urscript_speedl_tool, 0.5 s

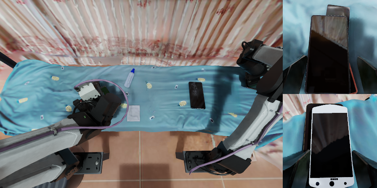R 632 531 318, 85 40 -33, -34 -6 -94, 70. L -214 513 212, -46 41 78, 85 -3 52, 87. Camera 563, 0 91 42, 100 0 0

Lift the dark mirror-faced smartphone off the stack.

speedl(in_tool([-0.011, 0.002, 0.004, -0.01, 0.00, -0.02]), a=5) # right
rq_move(113) # right
speedl(in_tool([0.000, 0.000, 0.000, 0.00, 0.00, -0.01]), a=5) # left
rq_move(0) # left
